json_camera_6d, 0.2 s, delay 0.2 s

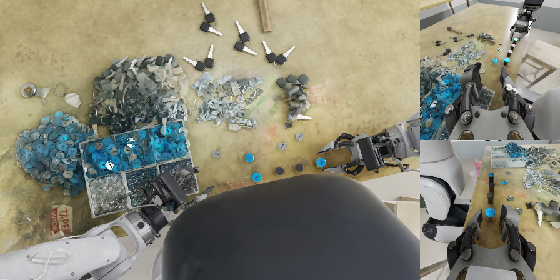R 271 50 887, -94 27 20, -24 -96 17, 38. L -16 88 796, 75 -55 37, 63 77 -14, 37. Camera 920, 0 -17 -99
{"right": {"position": [0.271, 0.050, 0.887], "rotation": [-0.240, -0.108, -0.965, -0.240, -0.956, 0.167], "gripper": 0.038}, "left": {"position": [-0.016, 0.088, 0.796], "rotation": [0.207, -0.337, -0.918, 0.627, 0.766, -0.140], "gripper": 0.037}}

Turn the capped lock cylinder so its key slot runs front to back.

{"right": {"position": [0.271, 0.050, 0.887], "rotation": [-0.241, -0.109, -0.964, -0.241, -0.956, 0.168], "gripper": 0.038}, "left": {"position": [-0.065, 0.084, 0.786], "rotation": [0.200, -0.331, -0.922, 0.634, 0.761, -0.135], "gripper": 0.038}}
